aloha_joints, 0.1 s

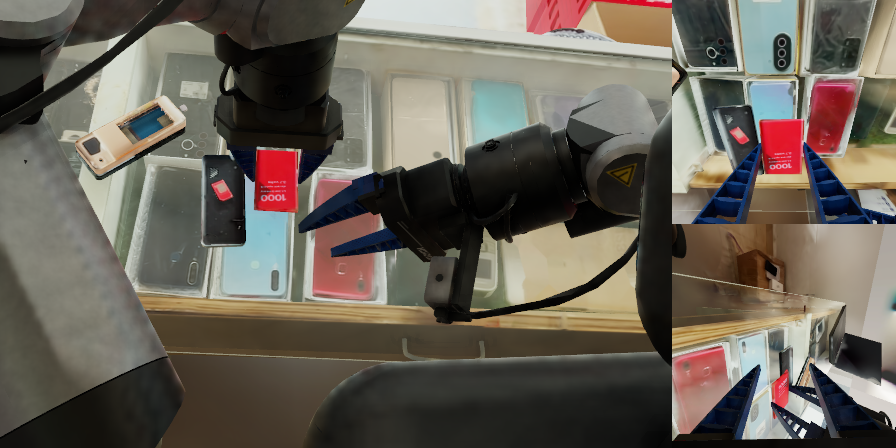R joints -70 -55 73 -113 83 -29 -30, 321 100 73, 0 82 -57, 0 57 82, 59. L joints -105 54 -99 -87 -71 -68 -138, 414 144 42, 0 0 -100, -5 -100 0, 46. Camera -14 188 690, 49 -14 -86, -7 -99 12
[-1.827, 0.936, -1.726, -1.521, -1.241, -1.195, -2.415, 0.45, -1.217, -0.963, 1.266, -1.970, 1.445, -0.507, -0.525, 0.58]

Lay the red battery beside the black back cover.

[-1.824, 0.916, -1.737, -1.541, -1.253, -1.169, -2.494, 0.35, -1.217, -0.963, 1.266, -1.970, 1.445, -0.507, -0.525, 0.59]
